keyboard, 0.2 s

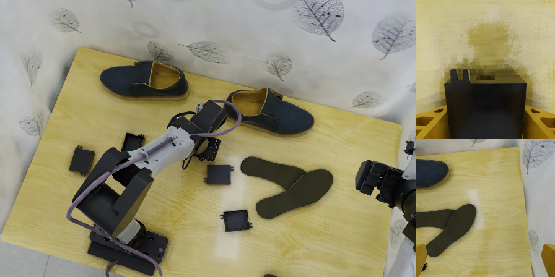R 360 735 137, 15 88 46, 94 1 -33, 94. L -23 1032 291, 7 98 20, 94 0 -33, 52. Camera 1051, 0 96 29, 100 0 0

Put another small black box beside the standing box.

L> d4 r20 s11 k1 q4 x40
